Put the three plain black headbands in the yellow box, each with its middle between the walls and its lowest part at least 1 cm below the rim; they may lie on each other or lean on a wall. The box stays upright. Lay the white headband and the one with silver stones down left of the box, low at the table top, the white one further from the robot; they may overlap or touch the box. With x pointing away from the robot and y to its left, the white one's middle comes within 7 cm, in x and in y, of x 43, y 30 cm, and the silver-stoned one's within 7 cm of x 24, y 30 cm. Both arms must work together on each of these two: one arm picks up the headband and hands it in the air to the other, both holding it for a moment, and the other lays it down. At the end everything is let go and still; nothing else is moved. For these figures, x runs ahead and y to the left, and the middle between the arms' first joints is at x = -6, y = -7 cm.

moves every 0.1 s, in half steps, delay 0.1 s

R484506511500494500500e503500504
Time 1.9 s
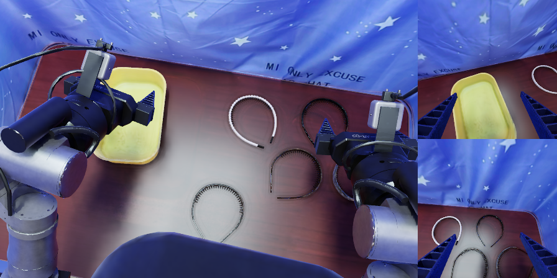C571 R570662314507557582600498493104e557658210 L462664335529560575593502463103e427659233

R440520536498482502500e509498515
R383544560496466503500e518494529
R339568564493454504500e522490539
R324592549488452500500e525488542
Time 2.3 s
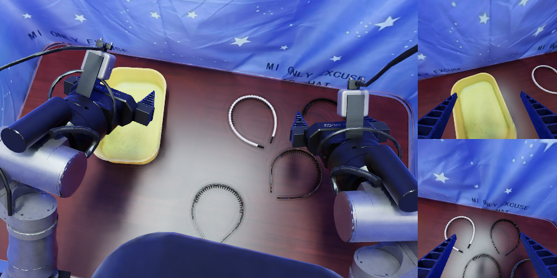C571 R549670324488559580599500515104e560656214 L462664335529560575593502463103e427659233

R334606525485454497500e525486542
R362614501485460495500e524486538
R406600488486470492500e520488529
R451568487491482494500e512492520
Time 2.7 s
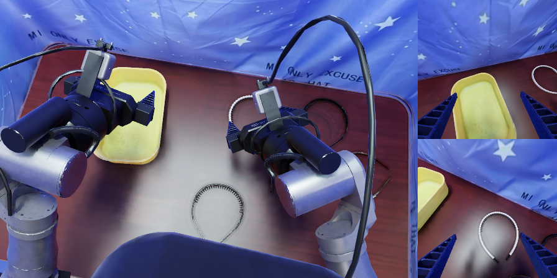C571 R520691326469567568591500542104e564654221 L462664335529560575593502463103e427659233

R483526495495494497500e506496509
R498506500
hold
hold
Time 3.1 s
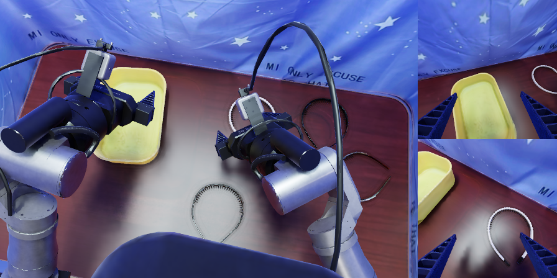C571 R518694326468568565590500544104e565653223 L462664335529560575593502463103e427659233

hold
hold
R500522500500500500460
R500542502500500500460
R499560504500500500460
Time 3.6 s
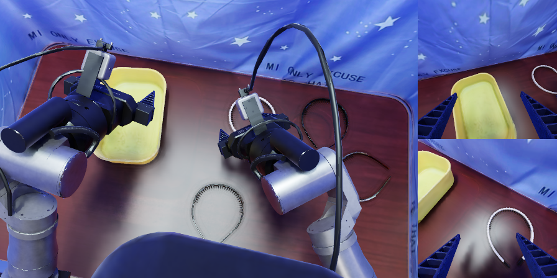C571 R518698327468568566590500544072e565653223 L462664335529560575593502463103e427659233

R496562509500500500460e503498506
R494564509498500500472e505494515
R493558516498500498487
R492548514
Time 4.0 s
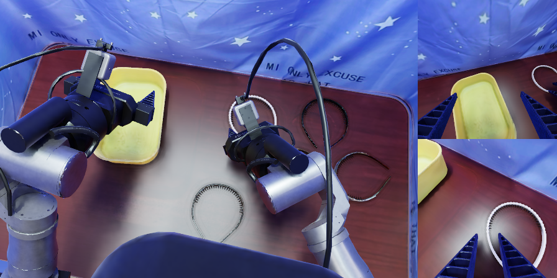C571 R517710329468568566590500544033e564653224 L462664335529560575593502463103e427659233

R492536512
R496526509
R495520507e509492515
R493512505500500502485e515490515
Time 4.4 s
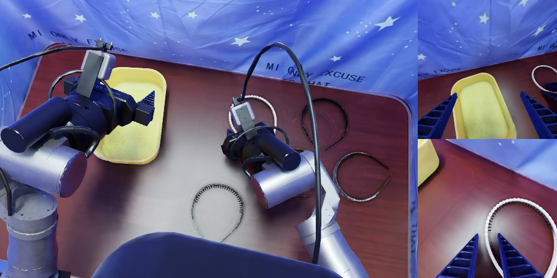C571 R516716331468569565590501543033e562653227 L462664335529560575593502463103e427659233

R498510502502498500485
R498506500500500500473
R500502500500500500480
R500500500500500500492
